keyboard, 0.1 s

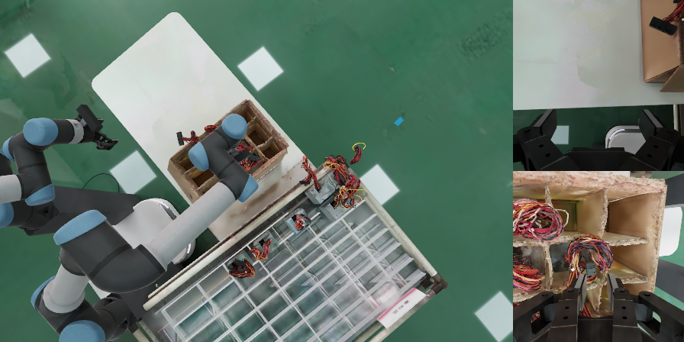R -138 1255 183, -27 94 -21, -74 -34 -58, 23. L -533 1196 274, 27 94 22, 62 1 -79, 85. Camera 1469, 0 99 11, 100 0 0

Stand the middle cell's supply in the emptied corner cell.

R> f2
